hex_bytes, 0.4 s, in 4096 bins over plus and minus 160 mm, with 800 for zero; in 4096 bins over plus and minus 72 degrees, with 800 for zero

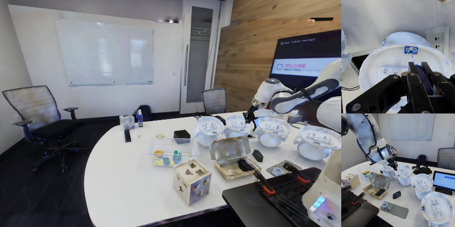R 582 392 932, 2 91 41, -100 3 -3, 14. Camera 655, 1 35 94, 100 -3 0

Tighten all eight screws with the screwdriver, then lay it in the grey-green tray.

81A8497FE7FC800759FFF
